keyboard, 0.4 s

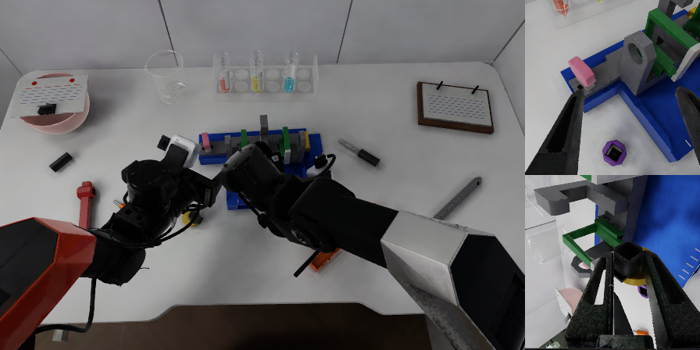R 2 584 308, -15 69 71, 21 72 -66, 20. L -99 590 329, 44 36 82, 88 0 -47, 67. Camera 696, 0 89 46, 100 0 0

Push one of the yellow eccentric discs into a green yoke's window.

R> f2 w24 k3 e2 j8 x11 L> x1
